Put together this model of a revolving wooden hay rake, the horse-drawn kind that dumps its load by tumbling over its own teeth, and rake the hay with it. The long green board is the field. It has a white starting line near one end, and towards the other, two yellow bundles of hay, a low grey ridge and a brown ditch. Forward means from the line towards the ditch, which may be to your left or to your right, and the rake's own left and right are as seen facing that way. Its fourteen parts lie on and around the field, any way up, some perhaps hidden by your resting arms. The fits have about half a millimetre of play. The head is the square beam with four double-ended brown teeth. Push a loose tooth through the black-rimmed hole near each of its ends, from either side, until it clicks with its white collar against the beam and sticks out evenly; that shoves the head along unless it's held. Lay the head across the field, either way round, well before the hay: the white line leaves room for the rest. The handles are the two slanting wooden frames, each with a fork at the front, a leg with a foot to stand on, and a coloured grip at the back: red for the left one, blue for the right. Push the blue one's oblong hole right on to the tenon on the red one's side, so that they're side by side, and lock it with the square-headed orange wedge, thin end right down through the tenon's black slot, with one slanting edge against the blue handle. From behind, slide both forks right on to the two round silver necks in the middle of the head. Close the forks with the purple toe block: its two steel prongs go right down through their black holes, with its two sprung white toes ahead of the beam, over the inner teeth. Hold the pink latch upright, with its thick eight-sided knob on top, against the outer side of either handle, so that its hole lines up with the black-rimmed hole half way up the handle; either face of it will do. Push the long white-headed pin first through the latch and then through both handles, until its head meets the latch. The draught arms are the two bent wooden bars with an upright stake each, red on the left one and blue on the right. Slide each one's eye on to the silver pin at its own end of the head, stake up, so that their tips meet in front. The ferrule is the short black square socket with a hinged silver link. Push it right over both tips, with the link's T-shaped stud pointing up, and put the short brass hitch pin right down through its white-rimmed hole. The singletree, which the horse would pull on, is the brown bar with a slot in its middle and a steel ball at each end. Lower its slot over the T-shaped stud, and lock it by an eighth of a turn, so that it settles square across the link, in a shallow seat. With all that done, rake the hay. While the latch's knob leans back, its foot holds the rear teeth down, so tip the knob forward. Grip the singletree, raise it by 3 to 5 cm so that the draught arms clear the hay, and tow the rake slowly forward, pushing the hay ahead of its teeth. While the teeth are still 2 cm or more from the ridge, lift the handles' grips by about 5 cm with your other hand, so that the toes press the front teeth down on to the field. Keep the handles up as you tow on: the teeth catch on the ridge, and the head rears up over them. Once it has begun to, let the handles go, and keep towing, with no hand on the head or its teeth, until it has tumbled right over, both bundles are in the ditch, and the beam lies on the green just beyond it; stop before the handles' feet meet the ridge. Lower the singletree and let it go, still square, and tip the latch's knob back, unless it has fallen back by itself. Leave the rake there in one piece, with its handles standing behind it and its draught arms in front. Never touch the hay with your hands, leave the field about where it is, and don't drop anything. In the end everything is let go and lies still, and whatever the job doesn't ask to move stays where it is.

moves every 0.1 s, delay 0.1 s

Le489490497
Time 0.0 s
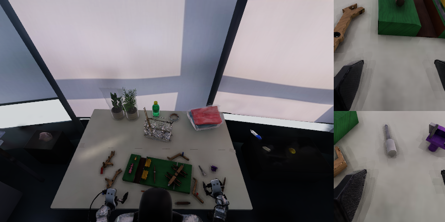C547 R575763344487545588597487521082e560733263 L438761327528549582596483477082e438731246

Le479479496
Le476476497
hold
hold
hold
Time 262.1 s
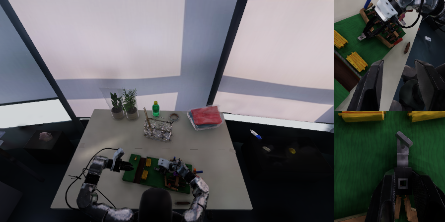C547 R494760357433573514520500598018e549717315 L459714343589545509537442428036e418694297

hold
hold
hold
R503501499501500503490
R506501499502500506490
R508501499502499509490
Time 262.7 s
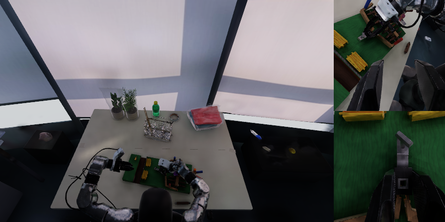C547 R495760357432572514520500598018e550717314 L459714343589545509537442428036e418694297

R509501499501500509490
R507502499500500505490
R505502500
R504503500
R504503500
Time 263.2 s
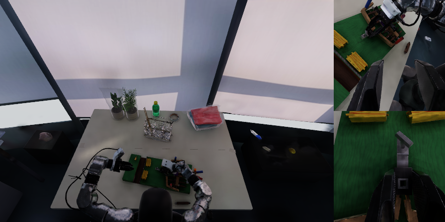C547 R496759357425564515519499598018e552719311 L459714343589545509537442428036e418694297

R504504500
R504503500
R503503500
R502503499
R501503499
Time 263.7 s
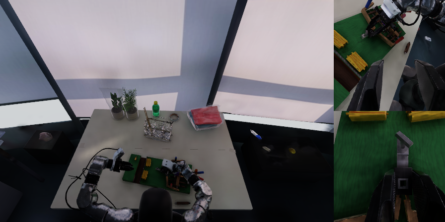C547 R496759357425565515519499598018e553719311 L459714343589545509537442428036e418694297

R501503499
R501503499
R503503499499500498490
R506503499499500496490
R508504499499499495490
R510504500499499493490
R507503500499499495490
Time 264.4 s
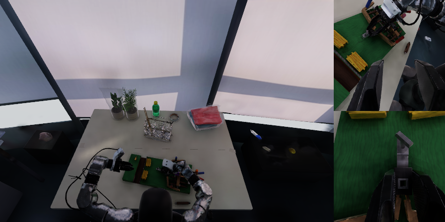C547 R497760357426566514518500598018e553719311 L459714343589545509537442428036e418694297

R505503500500500496490
R503502501
R503502501
R503502501
R503502500
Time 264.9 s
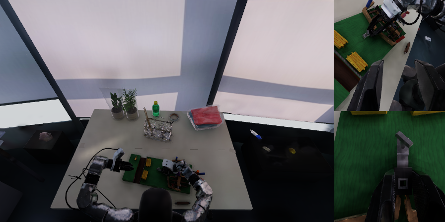C547 R498760356428568513518500598018e553718312 L459714343589545509537442428036e418694297

R503502500
R503502501
R503502501
R502502501
R505502499500499499490
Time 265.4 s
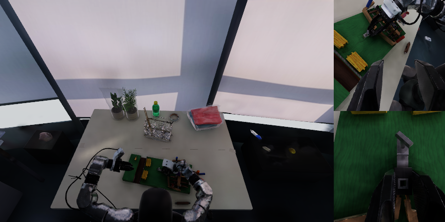C547 R498760356428568513518500598018e553718312 L459714343589545509537442428036e418694297

R508503499
R506502499
R507503498
R508504497500499499490
R507503498
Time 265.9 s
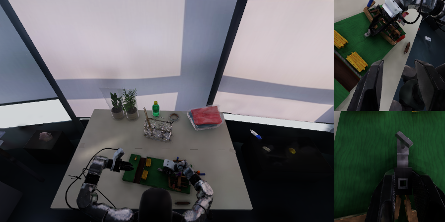C547 R500760356428568513517500599018e554718311 L459714343589545509537442428036e418694297

R505504499
R503504499
R502504498
R502503498
R502503499
R503504499
R503504499
R503504499
R502502500
R500500500500500500490
R498499500
R495498500
R492498501
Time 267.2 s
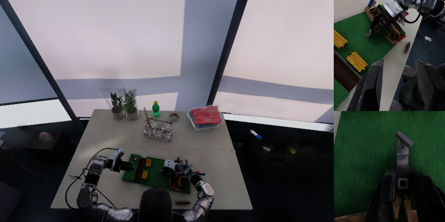C547 R501760356427568512517500599018e554717311 L459714343589545509537442428036e418694297

R489498501
R487499501500499496490
R486499501499499492490
R488499500499499491490
R489499500500499490490
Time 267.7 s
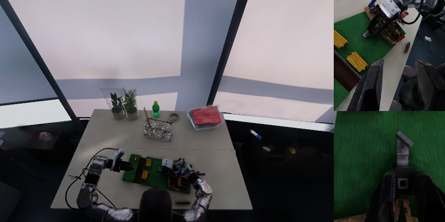C547 R499760357432573512518501598018e552716313 L459714343589545509537442428036e418694297

R489499501500499489490
R488498501499499488490
R490498501500499492490
R495498502501499496490
R496497502
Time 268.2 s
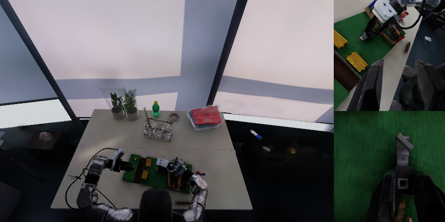C547 R496760357444582510519501598018e547713317 L459714343589545509537442428036e418694297

R496497502
R497497502
R497497501
R497497501
R497497501
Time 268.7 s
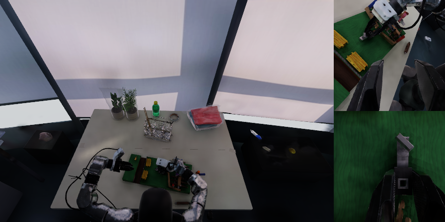C547 R496760357444583510518501598018e546713317 L459714343589545509537442428036e418694297

R498498501
R498498501
R498498501
R498498501
R499498501
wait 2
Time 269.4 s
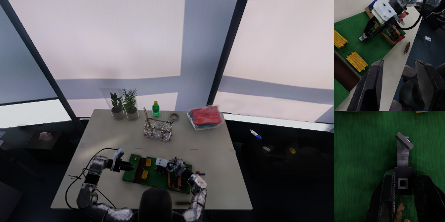C547 R495760357444582510518500598018e546713317 L459714343589545509537442428036e418694297

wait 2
R493498490
R487496482
R487497481
R489500481498500499490
R490502482
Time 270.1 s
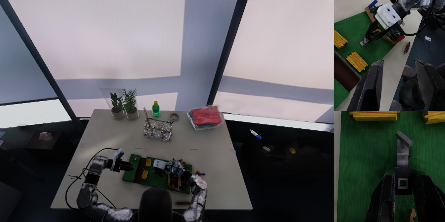C547 R492759354445583512517497598018e546714317 L459714343589545509537442428036e418694297

R489502481
R492502484
R494502487
R495504489
R495505489
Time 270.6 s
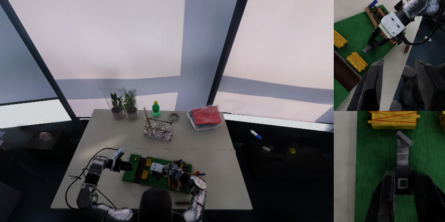C547 R488758349446583512517497598018e545715317 L459714343589545509537442428036e418694297

R494505489499501500490
R495505490
R495505490
R498504493
R498503494
